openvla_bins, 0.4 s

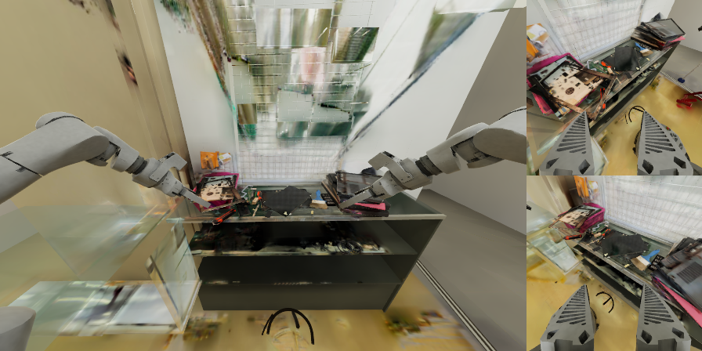R 351 97 594, -38 50 78, 79 -26 55, 119. L -267 99 620, 43 52 74, 74 27 -62, 119. Base. Camera 572, -2 -91 -41

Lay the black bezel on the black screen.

128 128 128 128 128 128 253 128 128 128 128 128 128 253 144 126 128
